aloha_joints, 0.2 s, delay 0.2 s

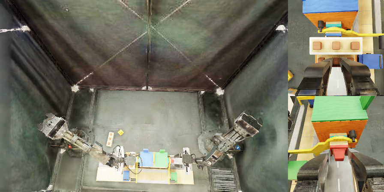R joints 48 -17 66 -100 42 132, -123 -167 114, 1 87 -49, 100 -1 0, 31. L joints -28 -6 34 24 42 -42, -124 114 112, 7 -45 -89, -100 0 -8, 13. Camera -224 7 1240, 44 1 -90, 3 -100 0
[-0.495, -0.097, 0.588, 0.411, 0.724, -0.733, 0.24, 0.829, -0.304, 1.150, -1.754, 0.727, 2.312, 0.56]

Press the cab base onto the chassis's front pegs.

[-0.436, -0.092, 0.539, 0.258, 0.747, -0.581, 0.00, 0.814, -0.304, 1.162, -1.750, 0.703, 2.309, 0.00]
